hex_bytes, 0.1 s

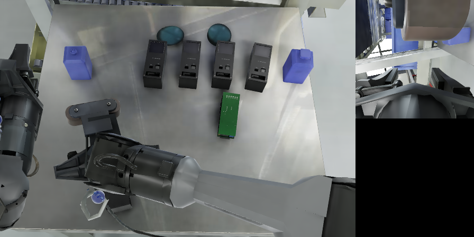R -113 627 200, -20 93 31, -96 -12 -26, 62. L -230 508 310, -10 23 97, -10 97 -24, 57. Camera 712, 2 91 41, 100 -2 0

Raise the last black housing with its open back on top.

80F7FB88380080080044E800800800800800800517
